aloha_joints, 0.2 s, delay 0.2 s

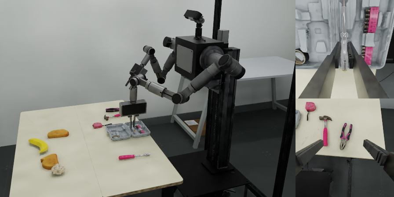R joints 107 -64 -70 -136 38 118 5, 340 -398 183, 61 4 -79, 6 -100 0, 75. L joints -128 -116 137 -60 -17 96 35, 439 12 52, 0 -15 -99, -100 0 0, 11. Camera 939 1679 872, -32 -88 -34, -94 34 0
[-2.225, -2.029, 2.387, -1.041, -0.303, 1.670, 0.617, 0.12, 1.868, -1.117, -1.220, -2.376, 0.661, 2.064, 0.093, 0.82]

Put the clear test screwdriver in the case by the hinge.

[-2.218, -2.026, 2.389, -1.017, -0.298, 1.638, 0.627, 0.00, 1.868, -1.117, -1.220, -2.376, 0.661, 2.064, 0.093, 0.82]
